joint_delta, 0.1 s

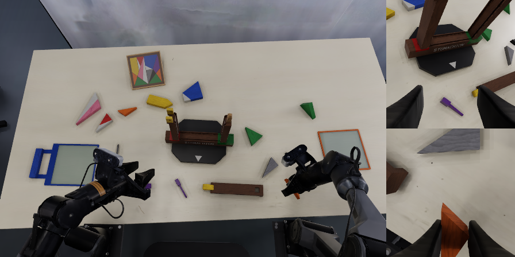R joints -15 75 -26 11 50 -53, 149 -302 69, -2 16 -99, 48 -86 -15, 23. L joints -17 41 -28 -34 41 17, 170 140 221, 53 -56 -64, -47 -82 33, 48. Camera 7 6 907, 37 0 -93, -3 -100 -1

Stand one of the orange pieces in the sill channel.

R608509468612541731477 L500500500500500500501
